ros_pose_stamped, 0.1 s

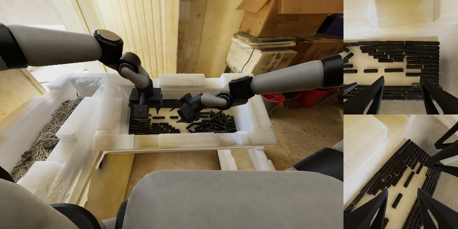R 396 46 36, 8 74 -67, 57 52 64, 50. L 396 151 58, 5 -1 -100, 0 100 -1, 61. Base. Camera 62 61 386, 70 0 -72, 1 -100 0
right_pose: {position: {x: 0.3955, y: 0.0465, z: 0.0365}, orientation: {x: -0.286, y: -0.868, z: -0.397, w: 0.087}}
right_gripper: {position: 0.0498}
left_pose: {position: {x: 0.3964, y: 0.1508, z: 0.0583}, orientation: {x: -0.002, y: 1.000, z: -0.003, w: 0.026}}
left_gripper: {position: 0.0606}
base: {forward: 0.0000, left: 0.0000, turn_left: 0.000}

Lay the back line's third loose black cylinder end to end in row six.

finished: true
